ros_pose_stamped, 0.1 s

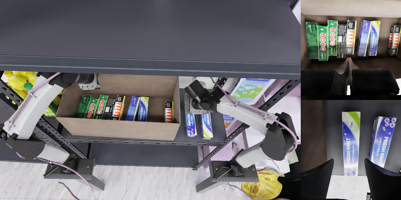R 263 -203 114, 50 3 -87, 2 -100 -2, 66. L 273 243 300, 58 -15 -80, -4 -99 16, 0. Camera -199 16 948, 53 0 -85, 1 -100 1
right_pose: {position: {x: 0.2634, y: -0.2028, z: 0.1142}, orientation: {x: -0.966, y: -0.009, z: -0.258, w: 0.012}}
right_gripper: {position: 0.0656}
left_pose: {position: {x: 0.2732, y: 0.2425, z: 0.3001}, orientation: {x: 0.949, y: 0.008, z: 0.304, w: 0.084}}
left_gripper: {position: 0.0000}

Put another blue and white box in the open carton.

right_pose: {position: {x: 0.2626, y: -0.2067, z: 0.0924}, orientation: {x: -0.972, y: -0.014, z: -0.235, w: -0.002}}
right_gripper: {position: 0.0660}
left_pose: {position: {x: 0.2732, y: 0.2425, z: 0.3001}, orientation: {x: 0.949, y: 0.008, z: 0.305, w: 0.084}}
left_gripper: {position: 0.0003}
